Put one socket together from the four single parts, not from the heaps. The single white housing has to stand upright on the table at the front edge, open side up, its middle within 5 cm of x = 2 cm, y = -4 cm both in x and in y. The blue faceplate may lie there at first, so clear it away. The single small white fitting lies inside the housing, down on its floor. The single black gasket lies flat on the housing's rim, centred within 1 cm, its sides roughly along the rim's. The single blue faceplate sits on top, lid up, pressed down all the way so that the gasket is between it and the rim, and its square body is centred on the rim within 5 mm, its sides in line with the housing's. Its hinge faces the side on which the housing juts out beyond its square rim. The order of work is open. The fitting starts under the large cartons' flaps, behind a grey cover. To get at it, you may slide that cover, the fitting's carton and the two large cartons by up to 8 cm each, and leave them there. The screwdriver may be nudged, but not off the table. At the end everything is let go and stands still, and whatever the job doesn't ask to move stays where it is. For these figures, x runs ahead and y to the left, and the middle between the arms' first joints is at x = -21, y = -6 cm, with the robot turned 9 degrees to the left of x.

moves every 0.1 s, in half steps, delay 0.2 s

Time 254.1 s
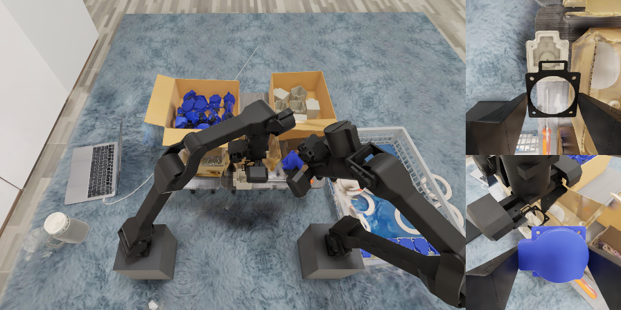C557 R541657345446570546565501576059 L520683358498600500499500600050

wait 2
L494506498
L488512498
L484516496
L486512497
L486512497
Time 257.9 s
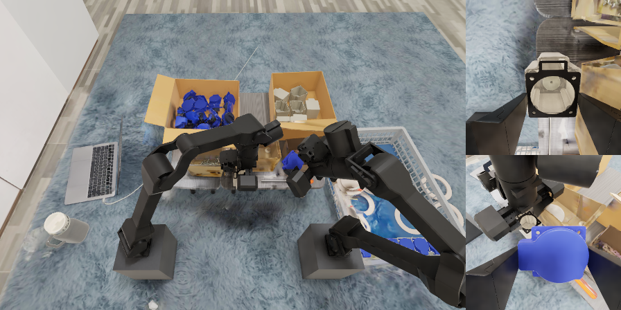C557 R541657345446570546565501576059 L514694357498600500499500600050

L502506501
L502506501
hold
hold
L500500500
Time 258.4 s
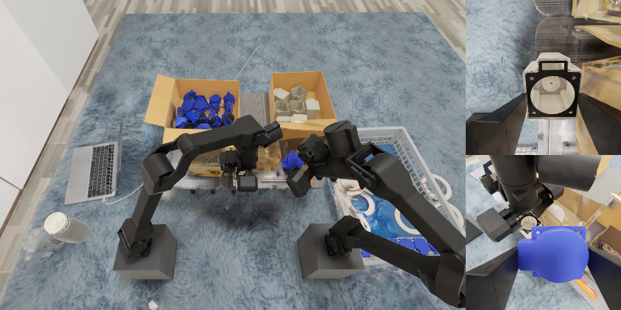C557 R541657345446570546565501576059 L514695357498600500499500600050

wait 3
L500500500500500500514
L499500502500500500507
hold
L499500502500500500495
hold
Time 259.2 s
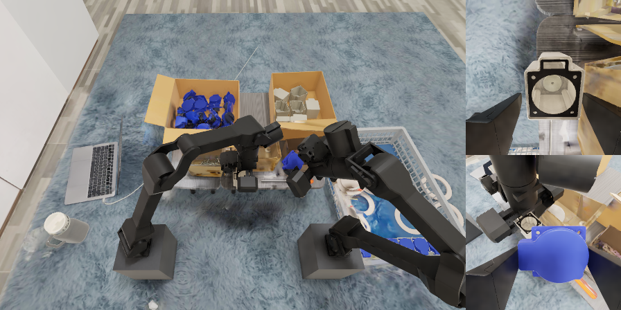C557 R541657345446570546565501576059 L514695357498600500499500600054

hold
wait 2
L500488496
L500478494
L503470492
L501468492
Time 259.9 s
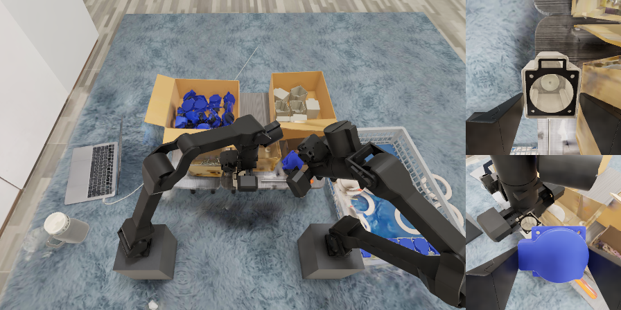C557 R541657345446570546565501576059 L514694357498600500500500600056

L501474492
L496474494503502499500
L491474495
L489472496503504499500
L488472493502506501500
